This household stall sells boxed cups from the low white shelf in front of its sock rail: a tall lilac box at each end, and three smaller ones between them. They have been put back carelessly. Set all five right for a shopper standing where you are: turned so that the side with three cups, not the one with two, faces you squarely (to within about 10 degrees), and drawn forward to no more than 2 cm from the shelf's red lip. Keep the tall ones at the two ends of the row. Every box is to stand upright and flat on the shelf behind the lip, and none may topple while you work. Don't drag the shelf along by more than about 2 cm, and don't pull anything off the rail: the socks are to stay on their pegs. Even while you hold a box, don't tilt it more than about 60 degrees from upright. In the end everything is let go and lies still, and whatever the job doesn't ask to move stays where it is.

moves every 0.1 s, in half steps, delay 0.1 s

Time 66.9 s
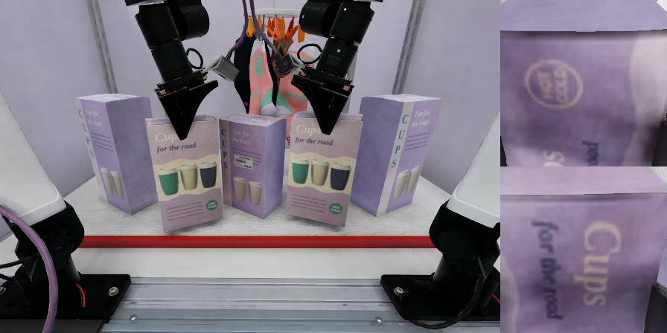C523 R537529365472596508533502594080 L467530364529595506531496405081

R480488465505440513490 L527478475507558487490
R481490467505446513490 L527478478505552488490
R482490469504454511490 L524478482505544488490
R490494478503468510490 L515480489504528491490
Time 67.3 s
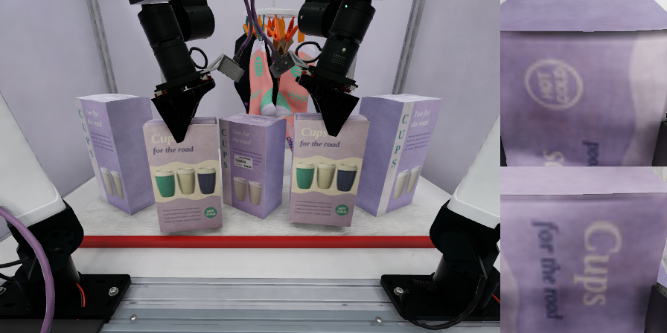C523 R536528361470595500509502600080 L470530360530595499507497400081

R498498485503480505490 L506484499504516495490
R504502491503490501490 L498488505504508500490
R508504493502496499490 L495492507504504503490
R506504494 L495490507
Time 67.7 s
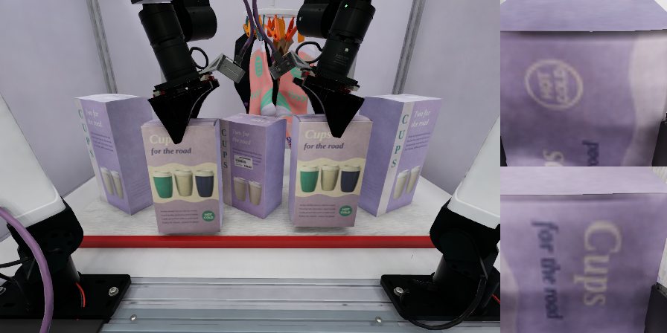C523 R537529360471596498501503600080 L470530359530595497501497400081

R503502496 L496490509
L500490509
L502490508
L502490508
